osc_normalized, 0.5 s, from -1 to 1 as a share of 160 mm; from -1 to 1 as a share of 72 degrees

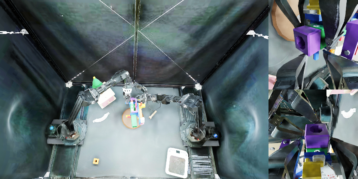R 201 20 171, -19 98 1, -2 1 -100, 52. L 200 55 177, -69 -8 -72, -71 -13 70, 26. Camera -217 19 1256, 44 -1 -90, 1 -100 2

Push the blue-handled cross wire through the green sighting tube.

[0.013, -0.087, -0.008, 0.001, -0.003, -0.004, -0.66, 0.063, 0.008, 0.057, 0.000, 0.000, 0.000, 0.13]
